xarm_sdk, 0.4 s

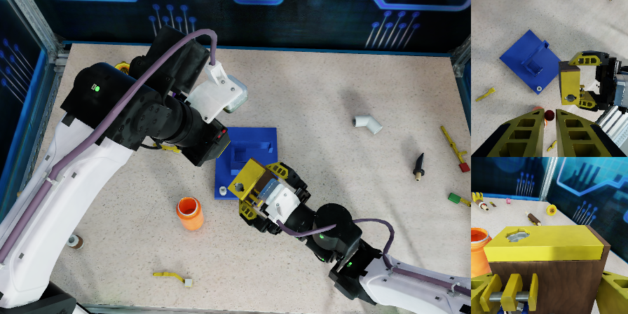R 288 -4 156, 66 73 -17, 73 -59 33, 76. L 312 74 298, 26 -41 -87, -70 -71 13, 8. Camera 34 34 826, 43 1 -90, 4 -100 1
right.set_servo_cartesian([288.0, -3.8, 155.7, 117.5, -67.8, 111.9])
right.set_gripper_position(694)
left.set_servo_cartesian([312.4, 74.1, 297.7, 171.6, -27.8, -40.6])
left.set_gripper_position(77)

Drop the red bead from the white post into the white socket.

right.set_servo_cartesian([288.0, -3.8, 155.7, 117.7, -67.8, 111.7])
right.set_gripper_position(320)
left.set_servo_cartesian([280.4, 57.5, 262.4, 169.7, -23.7, -38.5])
left.set_gripper_position(0)
